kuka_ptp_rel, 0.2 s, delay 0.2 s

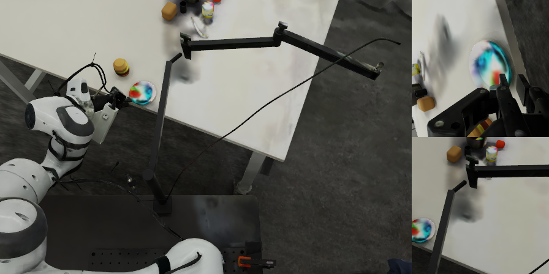R joints -6 -71 125 -106 10 152 3, 617 234 37, 48 -55 -68, -45 51 -73, 18. Camera 63 -28 1058, 38 -1 -92, -2 -100 0

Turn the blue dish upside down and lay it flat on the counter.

PTP_REL {A1 0.05, A2 -0.09, A3 -0.04, A4 -0.02, A5 0.20, A6 0.03, A7 -0.17}
GRIP(18.0)
